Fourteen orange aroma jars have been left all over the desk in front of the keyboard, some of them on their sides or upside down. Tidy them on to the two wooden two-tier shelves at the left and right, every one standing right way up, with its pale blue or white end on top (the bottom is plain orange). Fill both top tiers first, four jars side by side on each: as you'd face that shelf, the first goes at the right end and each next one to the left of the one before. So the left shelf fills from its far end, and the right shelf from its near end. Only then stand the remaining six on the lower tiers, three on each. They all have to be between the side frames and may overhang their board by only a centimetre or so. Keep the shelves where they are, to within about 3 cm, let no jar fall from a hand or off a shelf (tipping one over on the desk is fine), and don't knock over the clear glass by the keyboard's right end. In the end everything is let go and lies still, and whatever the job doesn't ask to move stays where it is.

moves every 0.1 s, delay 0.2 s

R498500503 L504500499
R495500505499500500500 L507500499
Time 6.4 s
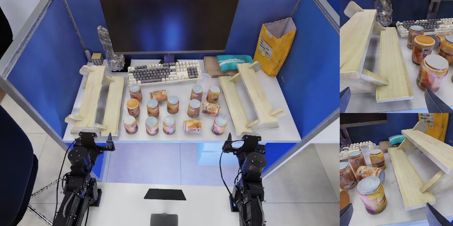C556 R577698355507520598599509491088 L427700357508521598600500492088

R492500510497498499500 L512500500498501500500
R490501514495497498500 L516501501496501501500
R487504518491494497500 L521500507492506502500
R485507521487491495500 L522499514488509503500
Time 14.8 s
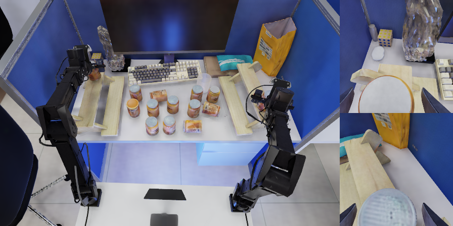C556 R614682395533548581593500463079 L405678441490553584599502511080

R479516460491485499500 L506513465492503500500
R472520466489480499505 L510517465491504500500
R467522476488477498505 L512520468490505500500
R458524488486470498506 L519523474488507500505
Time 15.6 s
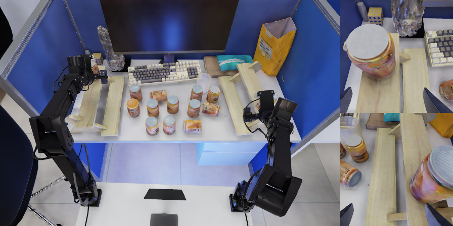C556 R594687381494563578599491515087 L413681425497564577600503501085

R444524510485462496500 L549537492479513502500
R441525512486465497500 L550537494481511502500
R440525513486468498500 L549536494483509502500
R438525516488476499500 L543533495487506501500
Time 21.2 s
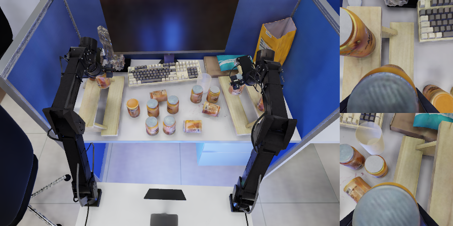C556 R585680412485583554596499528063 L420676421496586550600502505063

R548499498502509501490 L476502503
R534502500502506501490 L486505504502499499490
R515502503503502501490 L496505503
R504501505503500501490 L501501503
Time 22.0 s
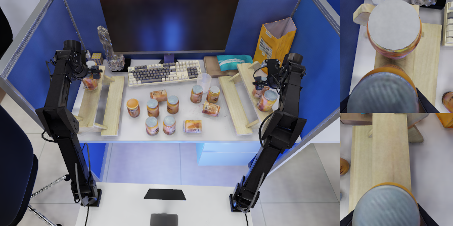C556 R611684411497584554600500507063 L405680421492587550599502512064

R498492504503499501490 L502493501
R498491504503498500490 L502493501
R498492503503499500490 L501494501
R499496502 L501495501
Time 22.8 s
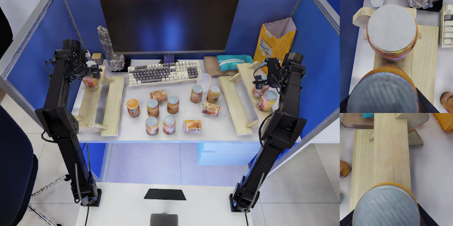C556 R610682412496583556600500507063 L406679422493586551599501511064

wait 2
R500504497 L500506499
R501509494 L501512499
R501510495 L500514500
R502509498 L500511501
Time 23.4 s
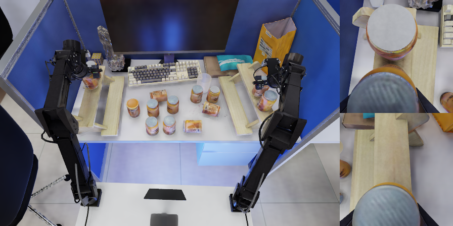C556 R610683411496582556600500507063 L406680422494586551599501511064

R501504500500500500517 L500504501500500500518
R501502500500500500517 L500501500500500500518
R501502499499500500514 L500501499500500500515
R502504497 L500505497
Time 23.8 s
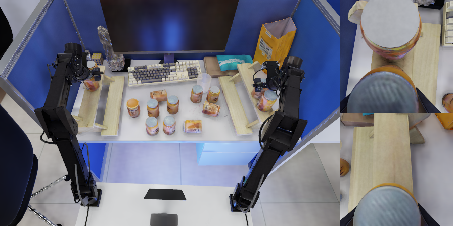C556 R610685410496582557600500507065 L406683422494586551599501511065

R501497498497499501500 L502504489497501500500
R501491498497498501500 L503502481498502500500
R498484505497497501500 L508504465500506499500
R496483510497496501500 L513508454502508499500
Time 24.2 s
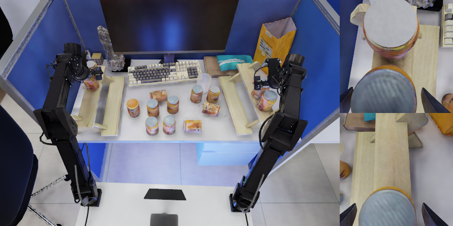C556 R610680411496581559600499508079 L406681420494585553599501510080

R489490510496494502500 L524513454504513499508
R485497508496493502500 L533515459505517499508
R474506507496489502500 L547519464507522498505
R465512507497486501500 L557521467508526498500
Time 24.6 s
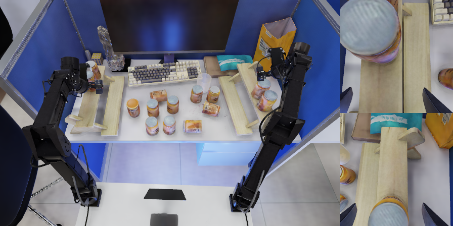C556 R609671416493579560599499514079 L412683403501583556600500499085

R450521508499481501508 L562522470508527498500
R441528509500477500508 L564522472508526498500
R444533509502479500500 L564523473508523498500
R450535508503482500500 L564523473507520498500
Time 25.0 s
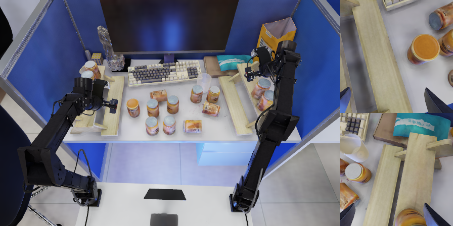C556 R597673419482580558596500529083 L431689391520577560595499470088

R458545505503488500500 L564523473505515498500
R463553503502492501500 L562523473503509499500
R473548502502496501500 L551520478501504499500
R480539501 L541518483
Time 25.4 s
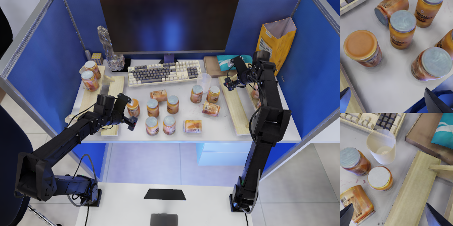C556 R575691421466578553585501553087 L460698378540570559582501442088

R489524501 L525515490
R494516501 L514512493499498500500
R499509500 L504509497
R502506499 L501508498
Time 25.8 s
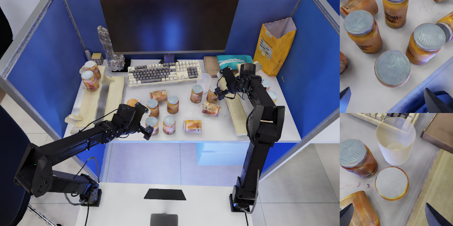C556 R567704421463576553582500557087 L475702372544569558579501439088

R502505499 L499507499
R502505498 L498507498
R502505498 L498507498
R502505498 L498507499
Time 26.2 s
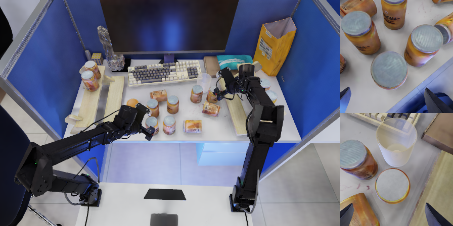C556 R566704421463576554583500556087 L476703371544568559580500440088

R501505498 L499506499
R501504498 L499504499
R500503499 L499502499
R500502499
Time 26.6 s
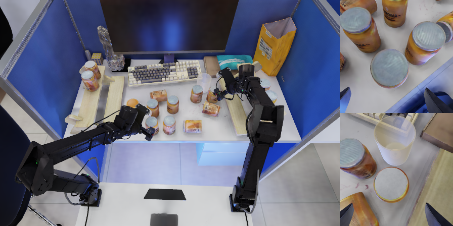C556 R567705421465576554583499556087 L476704371543569558580500440088

hold
hold
hold
hold
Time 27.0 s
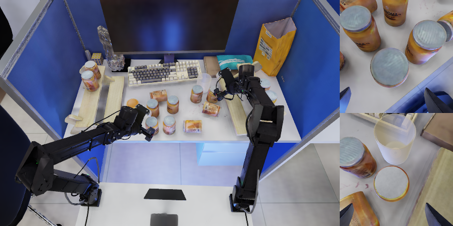C556 R567705421465577553583500555087 L476704371543569558580501440088

R496509505 L505507506
R493516511 L509514512
R490522517 L513518517
R488521520 L514517520
R491516518 L512512518
R494511514 L509508515
